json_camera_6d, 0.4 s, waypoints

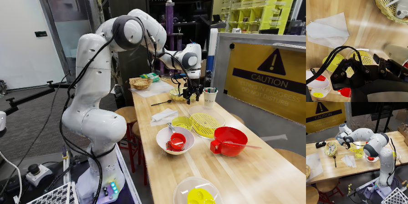R 254 0 957, 10 92 38, 87 -26 42, 71. Camera 551, -6 -88 -47
{"arm": {"position": [0.254, 0.000, 0.957], "rotation": [-0.486, -0.287, 0.825, 0.868, -0.265, 0.420], "gripper": 0.071}}

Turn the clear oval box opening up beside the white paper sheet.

{"arm": {"position": [0.266, 0.020, 0.980], "rotation": [-0.222, -0.279, 0.934, 0.970, -0.162, 0.182], "gripper": 0.072}}
